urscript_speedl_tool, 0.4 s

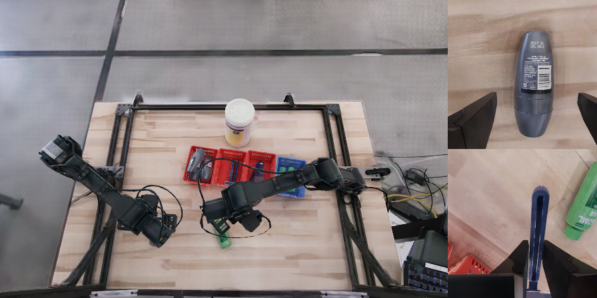R 26 950 187, -5 100 3, -74 -1 -67, 10. L -259 977 145, 0 100 0, 100 0 -7, 64. Camera 1050, -1 91 41, 100 1 0

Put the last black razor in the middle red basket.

speedl(in_tool([-0.048, -0.027, 0.000, 0.02, 0.01, 0.28]), a=5) # right
rq_move(255) # right
speedl(in_tool([0.000, 0.000, 0.000, 0.00, 0.00, 0.00]), a=5) # left
rq_move(50) # left
